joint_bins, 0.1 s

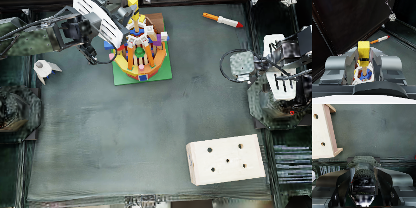R joints -2 -39 25 1 102 -1, 2 -317 277, 0 0 -100, 100 0 0, 37. L joints 9 -7 7 45 45 126, 183 16 359, 60 -62 -50, -72 -69 -1, 19. Camera -191 -26 901, 23 -2 -97, -5 -100 0

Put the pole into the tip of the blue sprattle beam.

128 128 128 128 128 128 149 128 128 130 128 127 127 0
